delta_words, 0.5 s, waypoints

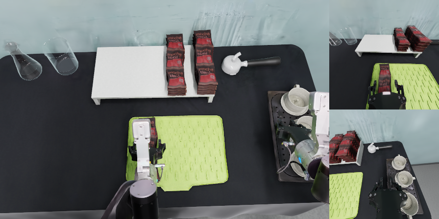R 331 719 298, 4 65 76, 100 2 -8, 28. L -72 794 264, -5 66 75, 100 0 7, 69. Camera 862, -2 90 44, 100 2 0

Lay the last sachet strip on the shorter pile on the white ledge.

R right 108 down 34 near 96 tipnear 2 tipright 1 close 1 L up 1 tipaway 0
